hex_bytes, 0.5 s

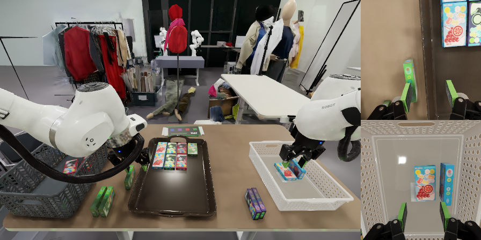R 432 455 443, 0 100 9, 100 0 3, 58. L -164 459 423, 13 98 17, 99 -13 -1, 58. Camera 532, 0 51 86, 100 0 0

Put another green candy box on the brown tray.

80080080080080080050E7F87DB8B87FC8127FA51F
